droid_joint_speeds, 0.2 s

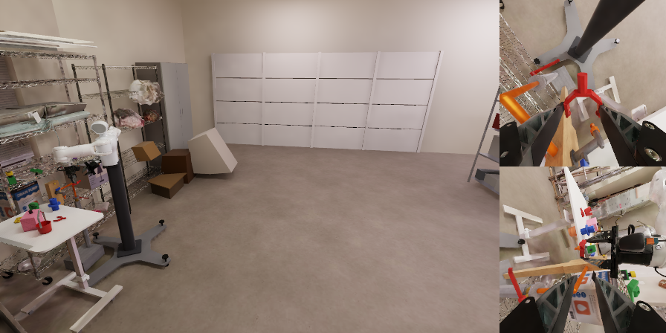R joints -17 4 -41 -124 -37 -14 -27, 268 -126 94, 48 83 -27, 36 10 93, 30. L joints 1 -76 17 -94 -6 20 -83, 320 12 66, -14 19 -97, -50 83 24, 55. Camera -412 2536 1026, -32 -88 -35, -94 35 0

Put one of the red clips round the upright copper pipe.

[-0.18, -0.49, -0.21, 0.22, 0.06, 0.28, -0.59, 0.67, -0.10, -0.37, 0.21, 0.25, -0.35, 0.27, 0.16, 0.84]
